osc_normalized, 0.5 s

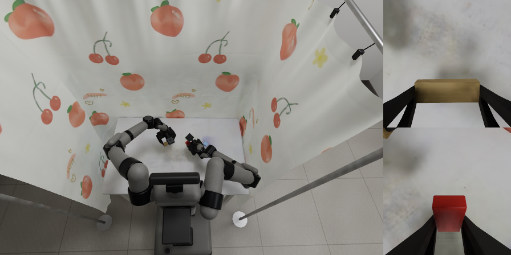R 400 -59 69, 49 52 -70, 74 -67 2, 28. L 406 86 117, -28 -14 -95, -47 88 0, 71. Camera -199 -46 1370, 50 -2 -87, -2 -100 1

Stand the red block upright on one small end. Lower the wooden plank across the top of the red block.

[0.066, 0.092, -0.044, 0.154, -0.211, -0.461, 0.62, 0.000, 0.000, 0.000, 0.000, 0.000, 0.000, -0.34]
